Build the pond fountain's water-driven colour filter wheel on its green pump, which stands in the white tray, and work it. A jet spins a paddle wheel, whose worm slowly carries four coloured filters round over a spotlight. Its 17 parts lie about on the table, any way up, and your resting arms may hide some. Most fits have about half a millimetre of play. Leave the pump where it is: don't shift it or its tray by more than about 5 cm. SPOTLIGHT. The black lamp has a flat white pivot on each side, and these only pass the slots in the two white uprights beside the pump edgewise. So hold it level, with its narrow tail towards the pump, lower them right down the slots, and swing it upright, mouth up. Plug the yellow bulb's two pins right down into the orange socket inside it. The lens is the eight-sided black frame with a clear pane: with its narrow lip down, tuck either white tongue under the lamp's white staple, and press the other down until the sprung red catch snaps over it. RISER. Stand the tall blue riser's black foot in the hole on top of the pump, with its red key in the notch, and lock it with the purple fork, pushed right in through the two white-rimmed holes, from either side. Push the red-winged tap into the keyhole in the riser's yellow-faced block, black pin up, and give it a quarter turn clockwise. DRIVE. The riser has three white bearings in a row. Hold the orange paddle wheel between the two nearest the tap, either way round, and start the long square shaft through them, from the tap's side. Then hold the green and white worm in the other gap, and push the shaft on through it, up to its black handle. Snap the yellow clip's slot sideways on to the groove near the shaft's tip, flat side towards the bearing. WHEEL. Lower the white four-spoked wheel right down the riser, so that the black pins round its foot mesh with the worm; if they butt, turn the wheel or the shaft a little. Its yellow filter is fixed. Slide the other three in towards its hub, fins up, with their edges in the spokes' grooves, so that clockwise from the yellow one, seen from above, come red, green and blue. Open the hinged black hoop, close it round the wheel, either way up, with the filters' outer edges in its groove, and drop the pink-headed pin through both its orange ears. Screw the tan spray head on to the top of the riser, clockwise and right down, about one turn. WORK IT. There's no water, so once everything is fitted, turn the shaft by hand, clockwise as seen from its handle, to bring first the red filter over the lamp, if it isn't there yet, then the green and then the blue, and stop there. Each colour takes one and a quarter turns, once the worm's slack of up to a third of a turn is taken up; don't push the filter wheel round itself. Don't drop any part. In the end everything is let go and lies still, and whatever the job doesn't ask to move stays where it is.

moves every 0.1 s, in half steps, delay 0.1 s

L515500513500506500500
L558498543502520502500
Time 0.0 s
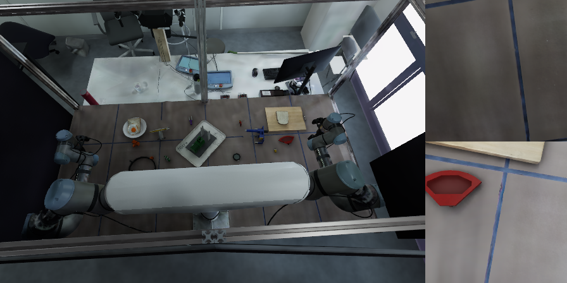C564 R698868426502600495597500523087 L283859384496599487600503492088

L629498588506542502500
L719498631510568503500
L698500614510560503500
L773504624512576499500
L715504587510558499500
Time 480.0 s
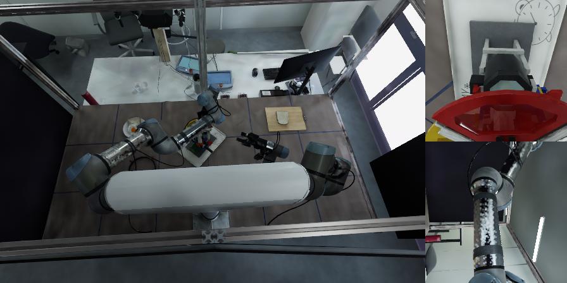C564 R542794402406479527520402493087 L485849450471587460581501442008

L500502492
L499502490
L501502490
L501502490
L499502490
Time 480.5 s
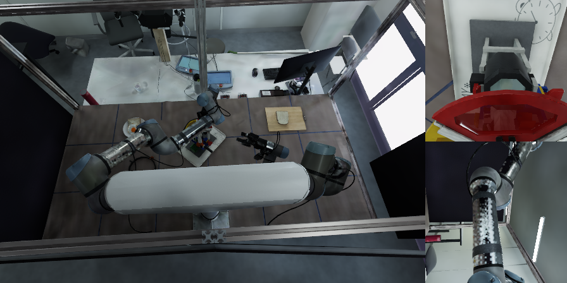C564 R542794402406479527520402493087 L485849449471587460581501442008

L498502492
L498502492
L498502492
L500502492
L499502490
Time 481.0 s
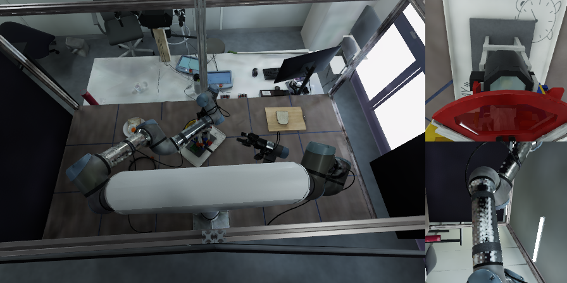C564 R542794402406479527520402493087 L484849449471587460581501442008

L499502490
L499502490
L500502494
L500502494
L500502496
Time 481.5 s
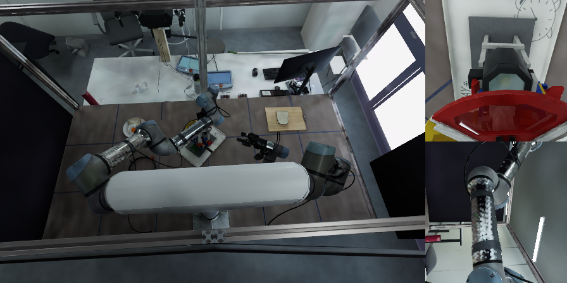C564 R542794402406479527520402493087 L484849448471587460581501442008

hold
hold
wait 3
L500502496500500500514
L500502496500500500508
L500502498500500500508
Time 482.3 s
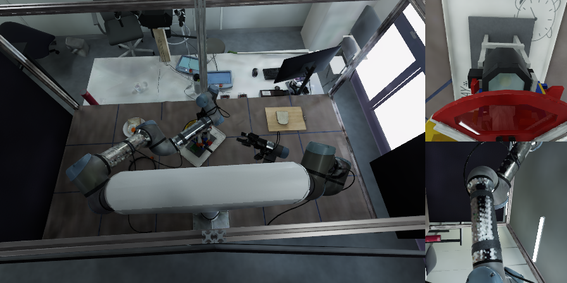C564 R542794402406479527520402493087 L484849448471587461581501442009

L500502498500500502508
L500502498500500502506
hold
hold
hold
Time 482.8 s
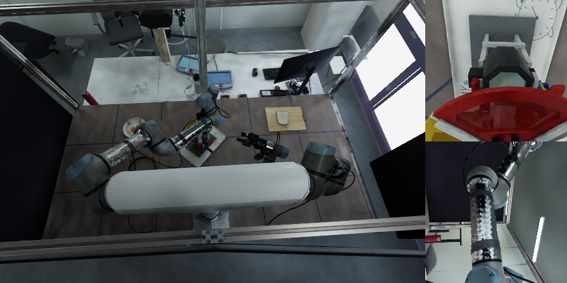C564 R542794402406479527520402493087 L483850447470587460581501442016

L504498500
L504496500
L504498500
hold
hold
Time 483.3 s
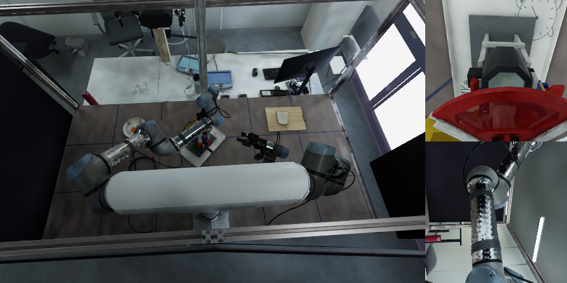C564 R542794402406479527520402493087 L484849447470587461581501442016

L506484506
L509470513
L511440519
L513412523
L507422520
L505442514
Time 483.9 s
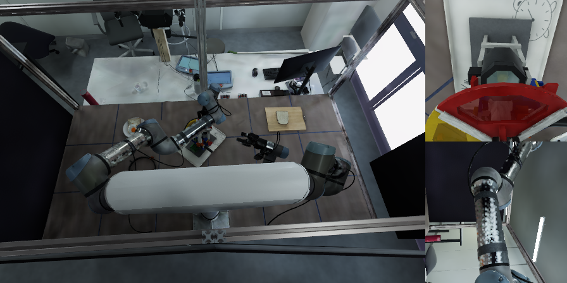C564 R542794402406479527520402493087 L486842449470587461581501441016

L501466510
L498482506
L496490504
L496494504
L496496504
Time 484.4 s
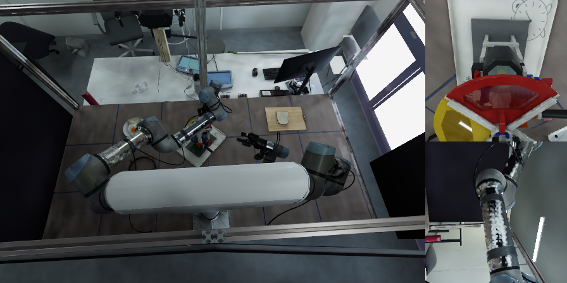C564 R542794402406479527520402493087 L486838450470587461581501441016

hold
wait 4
L500500498
L500492494502502496500
L499482488504502494500
L495470478507504490500
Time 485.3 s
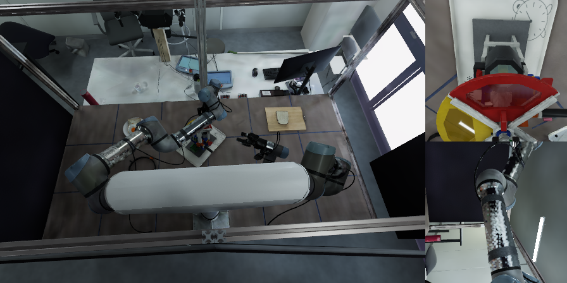C564 R542794402406479527520402493087 L487837450471587461581501441016

L488458469507504488500
L480444457509504484500
L471434442511506483500
L460426428511506481500
L451422415513508481500
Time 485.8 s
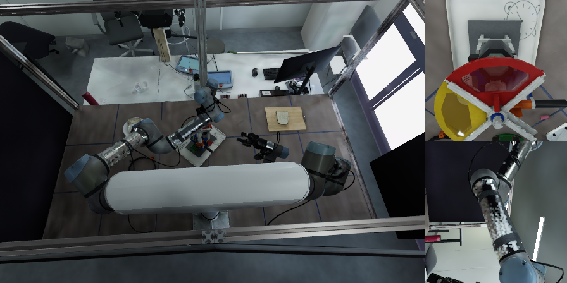C564 R542794402406479527520402493087 L485829444477591466579498439016

L441422404513508481500
L434424398513508481500
L432430398511508483500
L432438402509506484500
L439450414507506486500
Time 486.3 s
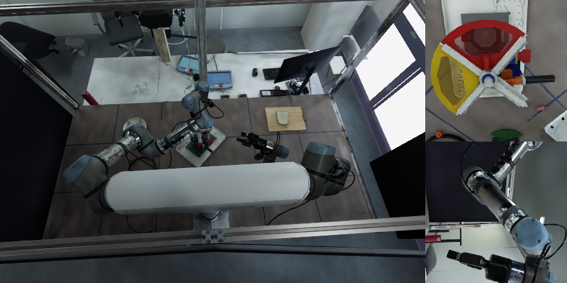C564 R542794402406479527520402493087 L475816429485595473576494435016

L452464435507504490500
L467478456504502494500
L479488475
L489494487
L492498494
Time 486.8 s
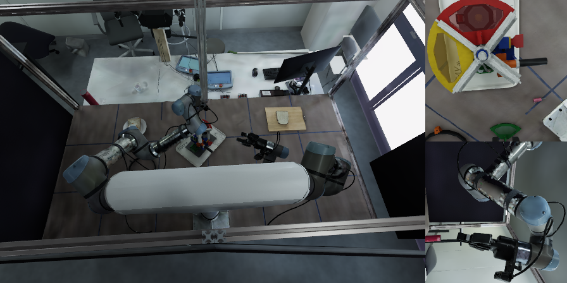C564 R542794402406479527520402493087 L471812422488596476575493434016

L494500498
L496502498
L496502500
hold
hold
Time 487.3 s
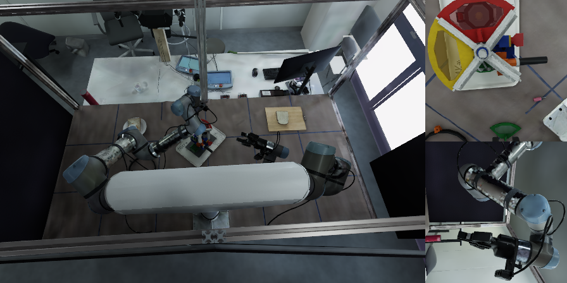C564 R542794402406479527520402493087 L470812422488596476575493434016

L496518494
L487564477496502502500
L471632448494504508500
L449708405489506511500
L455682415491504512500
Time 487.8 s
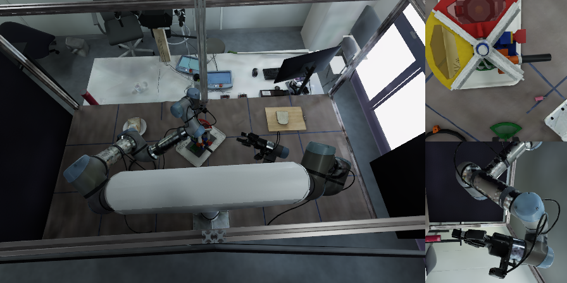C564 R542794402406479527520402493087 L467826417486595474575493434016

L433728376489506513500
L450672401491504512500
L424714357491506514500
L441662386493506512500
L411700341491508514500
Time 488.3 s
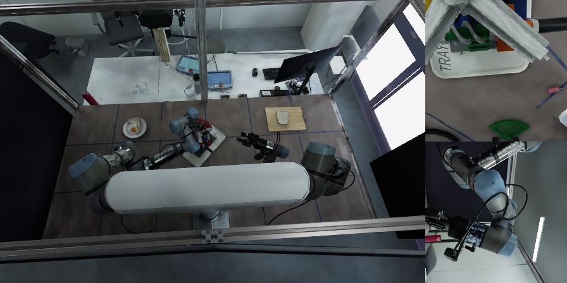C564 R542794402406479527520402493087 L457855400479593469574495433016

L431652374493506512500
L402680328493508514500
L424634365495506512500
L396652326493508514500
L377650305493510514500
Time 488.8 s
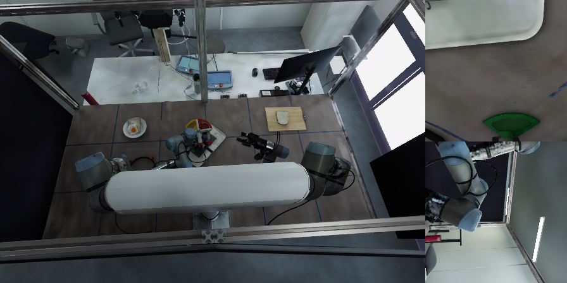C564 R542794402406479527520402493087 L445877380472590467572497431016

L399618338495508512500
L392608333495508512500
L401588350495508510500
L417568377498508508500
L441546412498506504500
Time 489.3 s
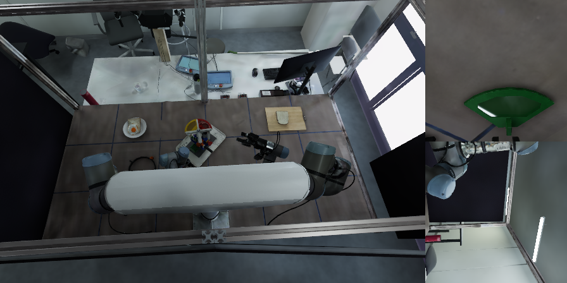C564 R542794402406479527520402493087 L428895354465587466569500428016

L465526446
L484514471
L493506486
L498504492
L502502496
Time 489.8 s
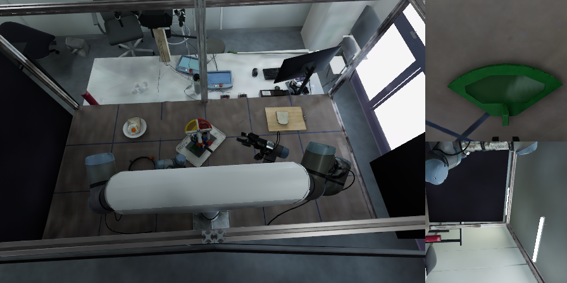C564 R542794402406479527520402493087 L424898349464587466568500427016

hold
hold
hold
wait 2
L506504504500500500512
L508508508500500500512
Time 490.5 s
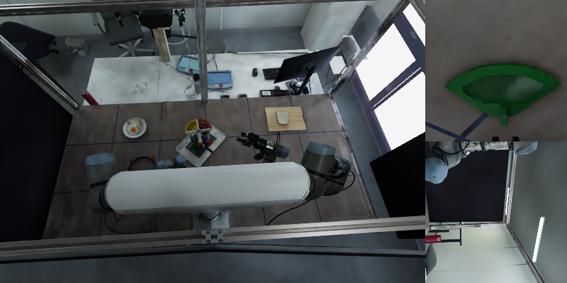C564 R542794402406479527520402493087 L425898348464587466568500427016

L511514511500500502512
L513516513500500502512
L513518515498498502506
L513518517
L507520510
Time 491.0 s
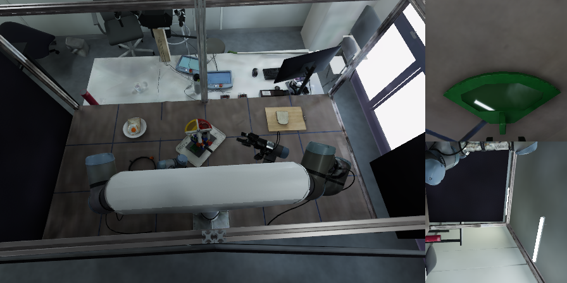C564 R542794402406479527520402493087 L427900350463586466568500427029

L502520506
L496520500
L494520498
L492518496
L490518493
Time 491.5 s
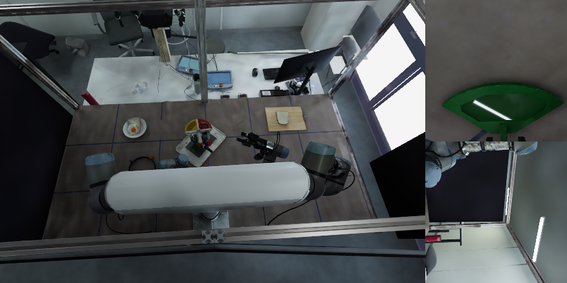C564 R542794402406479527520402493087 L427903350464586465568500427028

L490516491
L490516493
L490512493
L490512495
L492512496
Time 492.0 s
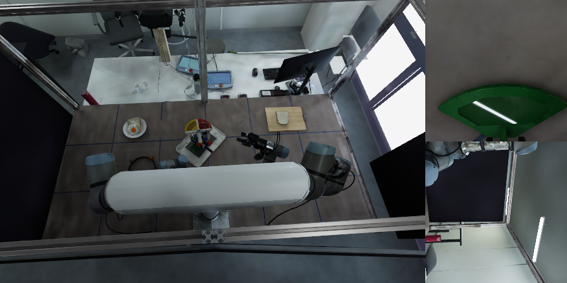C564 R542794402406479527520402493087 L426905350464586465568499427028

L492512496
L492512496
L492510496
L492510496
L492508496
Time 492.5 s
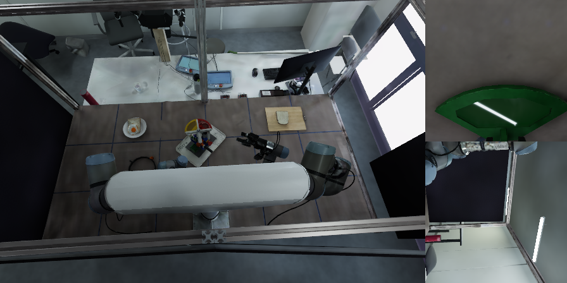C564 R542794402406479527520402493087 L426906349464586465568499427028

L492508496
L492508496
L492508498
L492508498
L492508498
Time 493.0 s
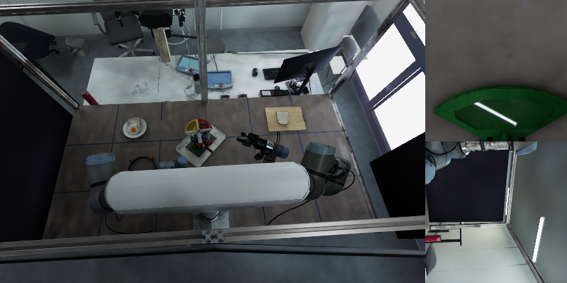C564 R542794402406479527520402493087 L425907349464586465568499427028

L492508498
L494508496
L494508496
L492508496
L494508498
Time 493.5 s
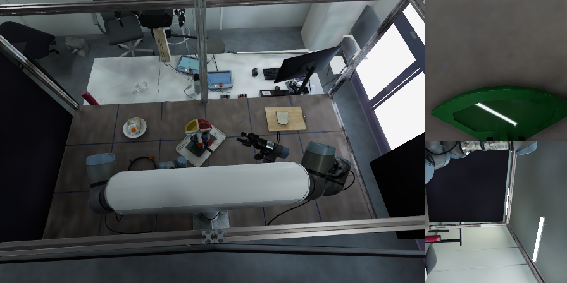C564 R542794402406479527520402493087 L425908348464586465568499427028

L494506498
L494504500
L494502500
L494502500
L496502500
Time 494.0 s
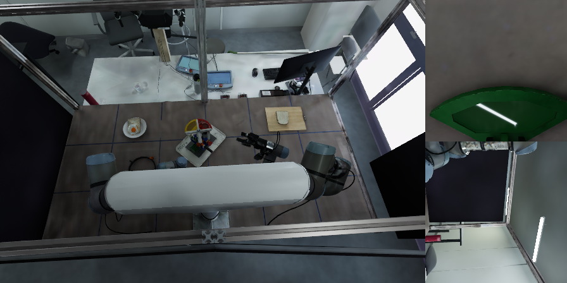C564 R542794402406479527520402493087 L424909348464586465568500427028

hold
hold
L500500500500500500472
L500500500500500500472
L500498500500500498472
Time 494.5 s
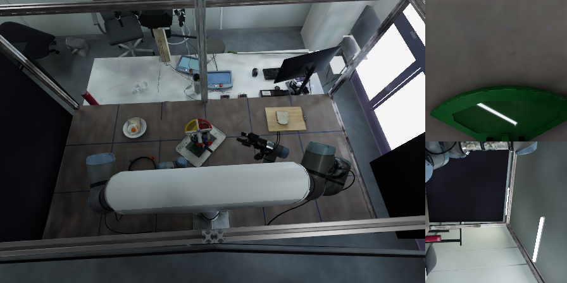C564 R542794402406479527520402493087 L424909348463586465569500427028

hold
L502498500500500498480
L502498500500500500492
L502498500500500500492
L502500500500500500492
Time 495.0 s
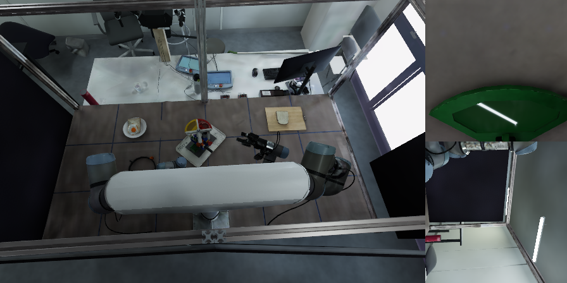C564 R542794402406479527520402493087 L424909348464586465569499427009

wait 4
L500482500
L498462500
L498428500
L498398500
L498412500
L498434500
L498460500
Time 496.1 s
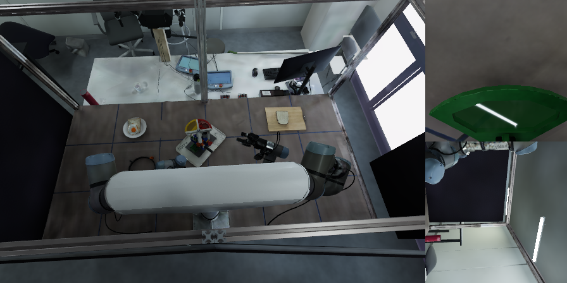C564 R542794402406479527520402493087 L424898348464586465569499427009

L498480500
L500490500
hold
hold
hold
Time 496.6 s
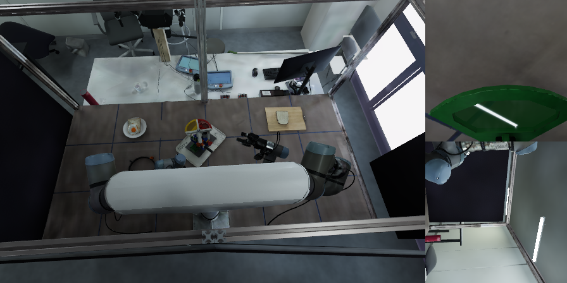C564 R542794402406479527520402493087 L424895348464586465569499427009

L500504500
L500504500
L500504500
hold
hold
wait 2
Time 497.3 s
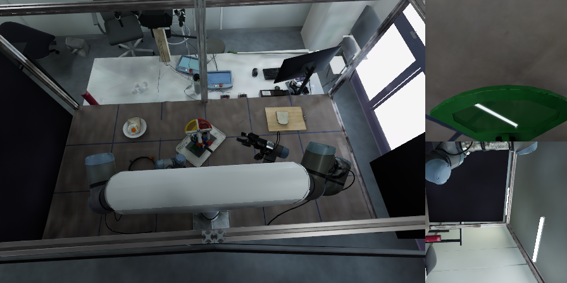C564 R542794402406479527520402493087 L424895348464586465569499427009

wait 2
L500492500
L498482500
L498456500
L500432500
L500438502
L502452502
L502470502
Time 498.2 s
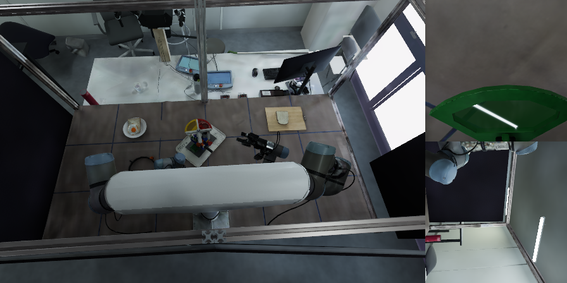C564 R542794402406479527520402493087 L424889348464586465569499427009

L502484502
L500492502
hold
hold
L500504500
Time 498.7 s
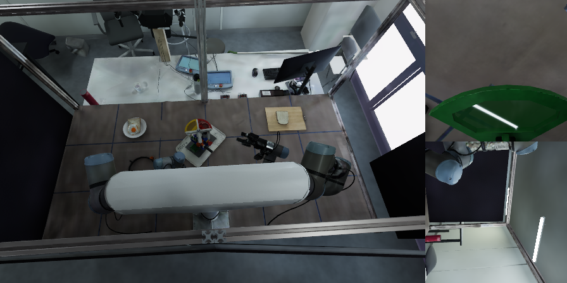C564 R542794402406479527520402493087 L424886348464586465569499427009

L500506500
L500506500
L500506500
hold
hold
hold
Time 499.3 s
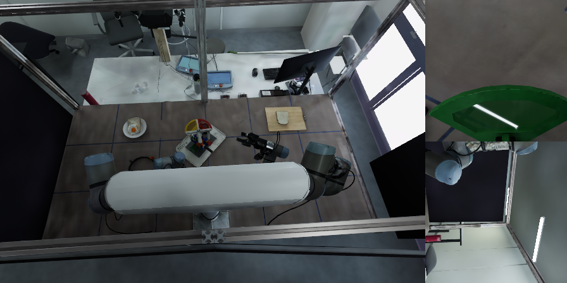C564 R542794402406479527520402493087 L424887348464587465569499427009

hold
L504496504500504500492
L519488523502510496492
L539474548502522492492
L567456582503536488492
L589434615505550484492
L610410641505562484492
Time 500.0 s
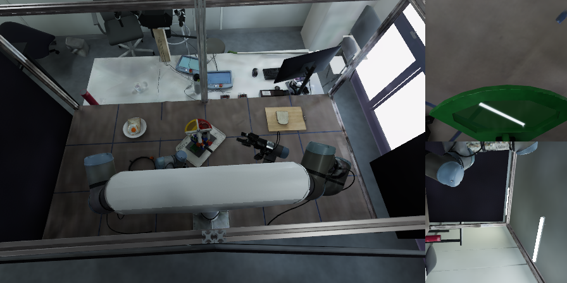C564 R542794402406479527520402493087 L429884354463588470561498420009

L623382661505572484492
L628358674505578486492
L600380636505562490492
L598364638504564492492
L594350636504566494492
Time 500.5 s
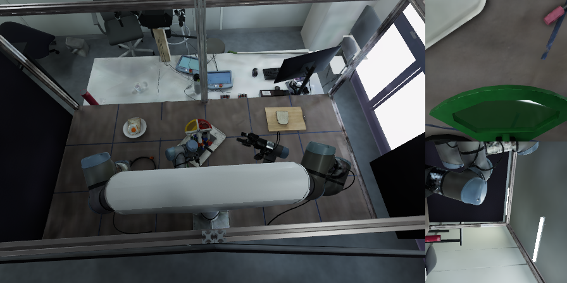C564 R542794402406479527520402493087 L446867377462591485529496404009

L594330638504570496492
L590320634504570498492
L579324619504566502492
L562342598504556502492
L544378573504542504492
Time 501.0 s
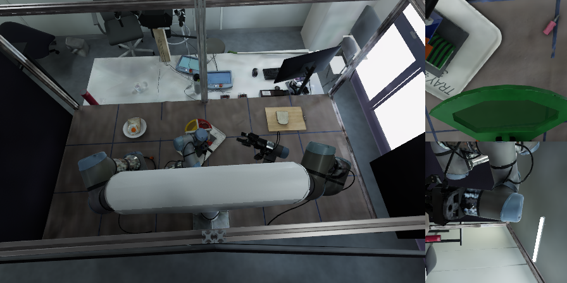C564 R542794402406479527520402493087 L460843396461592500494498400009

L527416548502526502492
L514450529502516502492
L507472516500508500492
L504484508
L502490506
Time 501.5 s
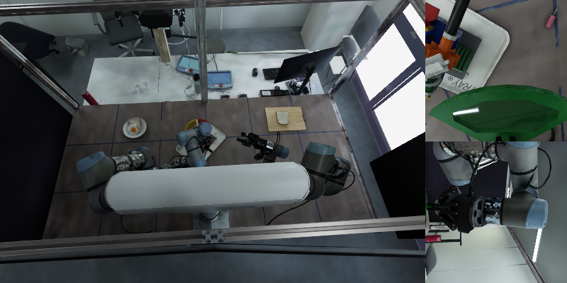C564 R542794402406479527520402493087 L463833401460591505483498401009

L502492504
L502494502
hold
hold
hold
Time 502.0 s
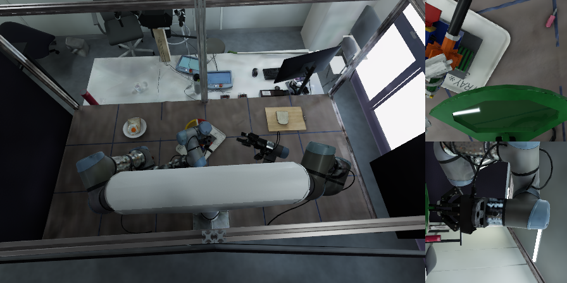C564 R542794402406479527520402493087 L463832402460592506482498402009

L511506515502506502492
L541520554504520504492
L578538607508540506492
L615554655509560511492
L637564684511572515492
L637564686511574517492
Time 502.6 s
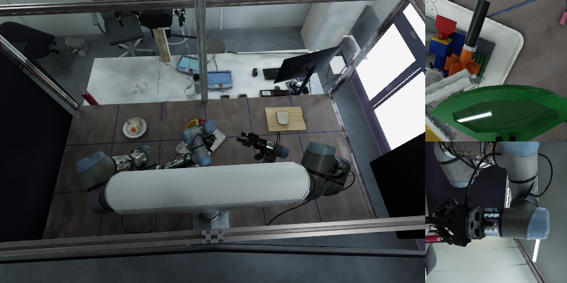C564 R542794402406479527520402493087 L475838418459590518462501408009

L613554655509562517492
L578538607507542512492
L548524563504526508492
L526514532502514504492
L513508513502506502492
